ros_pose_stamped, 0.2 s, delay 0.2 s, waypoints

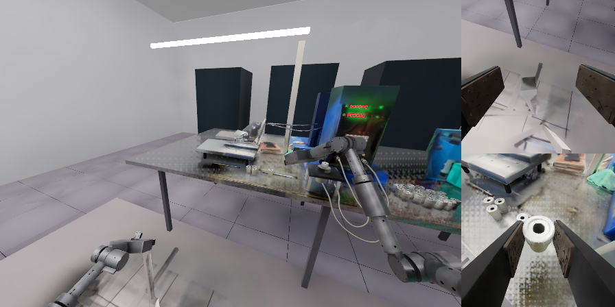R 824 -307 129, 79 21 -57, 27 -96 1, 30. L 665 428 -273, 73 -2 -68, 1 -100 4, 78. Base. Camera 70 0 445, 94 0 -34, 1 -100 2
right_pose: {position: {x: 0.8242, y: -0.3066, z: 0.1289}, orientation: {x: -0.879, y: -0.122, z: -0.458, w: 0.058}}
right_gripper: {position: 0.0301}
left_pose: {position: {x: 0.6645, y: 0.4282, z: -0.2726}, orientation: {x: 0.917, y: 0.012, z: 0.398, w: 0.019}}
left_gripper: {position: 0.0778}
base: {forward: 0.0000, left: 0.0000, turn_left: 0.000}

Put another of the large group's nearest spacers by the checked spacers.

right_pose: {position: {x: 0.8561, y: -0.2594, z: 0.0643}, orientation: {x: -0.882, y: -0.105, z: -0.457, w: 0.049}}
right_gripper: {position: 0.0178}
left_pose: {position: {x: 0.6644, y: 0.4286, z: -0.2727}, orientation: {x: 0.917, y: 0.011, z: 0.399, w: 0.019}}
base: {forward: 0.0000, left: 0.0000, turn_left: 0.003}
